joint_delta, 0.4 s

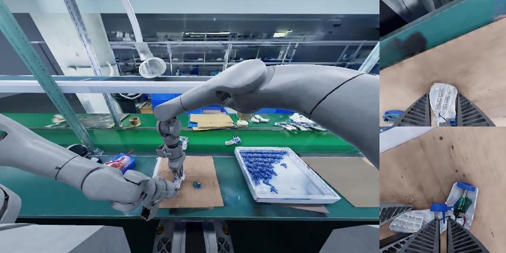R joints 31 15 -124 -66 126 -67 -9, 253 82 40, -2 -10 -100, 93 -37 2, 11. L joints -27 64 154 -150 86 2 -56, 190 105 25, 45 -24 -86, 42 91 -3, 41. Base. Camera -113 27 617, 84 0 -55, 0 -100 0

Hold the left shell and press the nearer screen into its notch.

R550468545406354473615541 L500500500500500500500494 B500500500
